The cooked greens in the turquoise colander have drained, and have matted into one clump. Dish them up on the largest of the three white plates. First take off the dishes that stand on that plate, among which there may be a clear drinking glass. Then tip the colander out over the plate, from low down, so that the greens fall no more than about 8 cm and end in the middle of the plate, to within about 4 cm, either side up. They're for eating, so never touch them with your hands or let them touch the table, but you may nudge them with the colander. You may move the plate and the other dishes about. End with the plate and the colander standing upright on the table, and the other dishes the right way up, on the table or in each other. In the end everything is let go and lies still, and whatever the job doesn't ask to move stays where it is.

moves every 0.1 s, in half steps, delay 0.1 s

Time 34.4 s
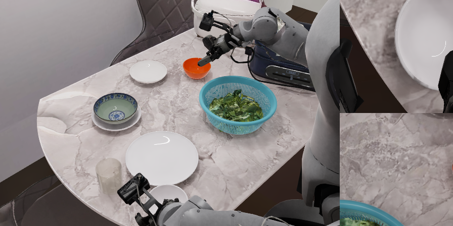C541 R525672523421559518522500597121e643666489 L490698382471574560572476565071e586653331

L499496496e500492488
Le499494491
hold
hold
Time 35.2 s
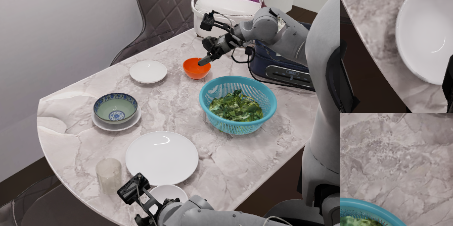C541 R527673523422560516521502598091e646665489 L490698381471575560572476565071e586652329

R590528510483492492460
R620540520478492488460
R633544521474492486471
R634548522474492486487
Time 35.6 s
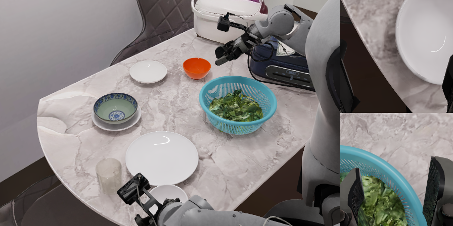C541 R547679524425566499514518597040e659661488 L490698381471575560572476565071e586652329

R628548521477492486500
R597550518482494488500e571456518
R568548513486496490500e555462526
R534538504493496493500
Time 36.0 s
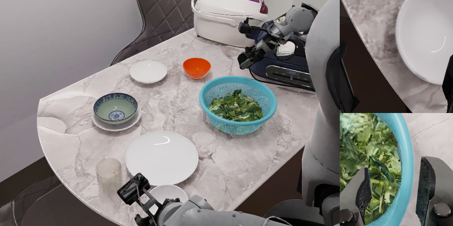C541 R565686526429569486510530595037e671655488 L490698381471575560572476565071e586652329

R509528503497498495500
R497512499
hold
hold
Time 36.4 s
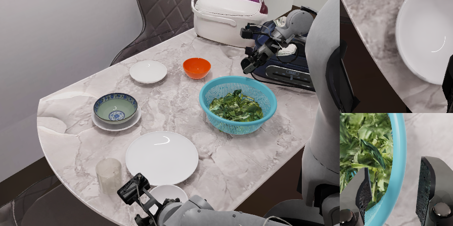C541 R567691526431570483510532594037e673654490 L490698381471575560572476565071e586652329

hold
R493506497
R488510496
R480520494
R472528494
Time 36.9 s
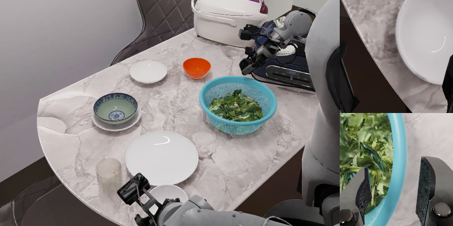C541 R566692526431570483509531594037e672654490 L490698381471575560572476565071e586652329

R472528490
R473524491
R480518494
R488512496
